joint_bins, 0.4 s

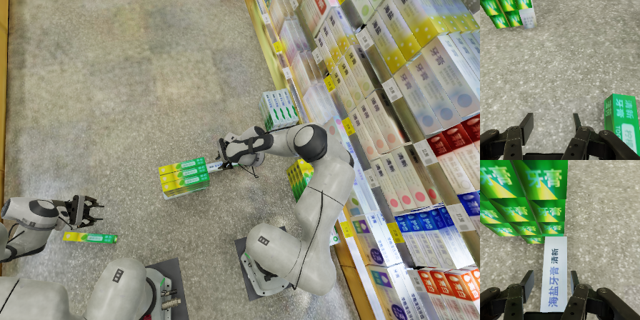R joints 136 -72 -150 -115 -17 167 -104, 483 -176 86, -2 51 -86, 100 2 -1, 52. L joints 61 62 -18 -112 0 144 150, 363 436 94, -11 -54 -83, -98 20 0, 55. Camera 101 -24 1317, 28 -21 -94, -26 -96 13

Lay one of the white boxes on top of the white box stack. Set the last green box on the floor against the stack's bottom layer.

130 132 125 128 127 127 130 166 142 134 129 144 146 113 135 183
